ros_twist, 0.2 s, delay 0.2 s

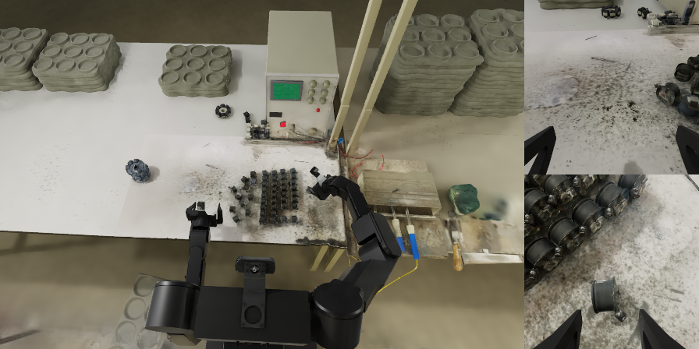R 568 -230 50, 35 44 -83, 77 -64 -2, 45. L 453 233 93, 95 1 -32, 0 -100 -2, 99. Camera -95 -35 1268, 51 3 -86, 3 -100 -1

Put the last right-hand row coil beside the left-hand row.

right_twist: {linear: {x: 0.000, y: -0.001, z: 0.000}, angular: {x: -0.01, y: 0.00, z: -0.02}}
right_gripper: {position: 0.046}
left_twist: {linear: {x: 0.000, y: 0.000, z: 0.000}, angular: {x: 0.00, y: 0.00, z: 0.00}}
left_gripper: {position: 0.099}
